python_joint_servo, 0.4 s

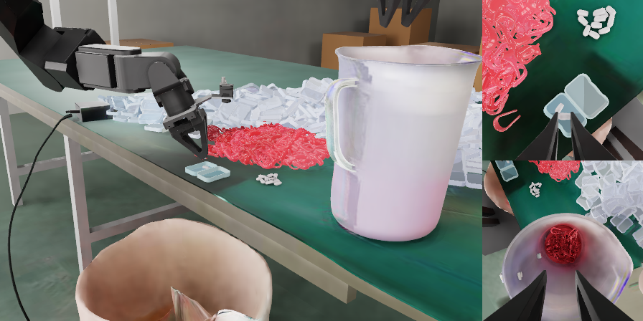R joints -105 59 109 -84 -92 47 68, 451 -318 300, 9 24 -97, 94 -34 0, 33. L joints 37 -24 -79 108 39 38 -69, 351 13 40, 31 -25 -92, -65 -76 -1, 14. Camera -161 -726 337, 60 73 -33, 77 -63 1
right.servo_j([-1.830, 1.037, 1.903, -1.468, -1.612, 0.818, 1.182])
right.gripper.move(0.033)
left.servo_j([0.653, -0.416, -1.385, 1.877, 0.682, 0.665, -1.200])
left.gripper.move(0.014)

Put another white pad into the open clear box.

right.gripper.move(0.034)
left.servo_j([0.643, -0.454, -1.414, 1.900, 0.714, 0.645, -1.157])
left.gripper.move(0.008)
